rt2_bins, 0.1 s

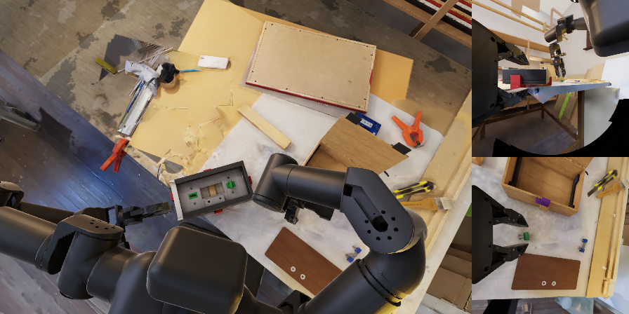R 299 -222 56, -2 -37 -93, -100 8 -1, 47. L 162 206 39, 57 -82 0, 0 0 -100, 65. Camera 158 -38 957, 27 9 -96, 36 -93 1

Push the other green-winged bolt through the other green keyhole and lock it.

0 127 128 127 128 129 128 143 128 128 128 128 128 128 98
